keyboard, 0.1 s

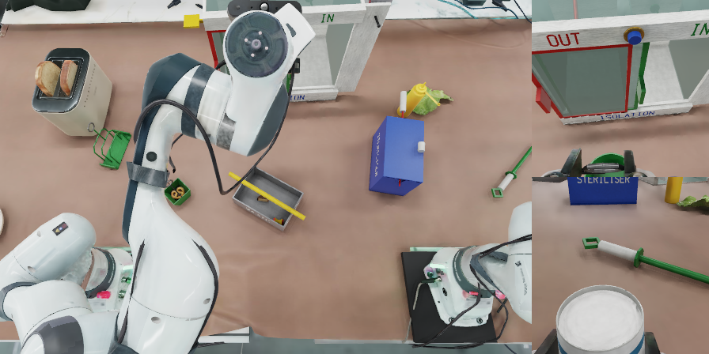R 982 984 260, -84 45 30, 33 0 94, 61. L -6 566 448, 2 82 57, 100 0 -3, 32. Camera 1037, -1 94 33, 100 1 0

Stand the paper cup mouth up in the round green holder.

R> r13 x1 L> x32
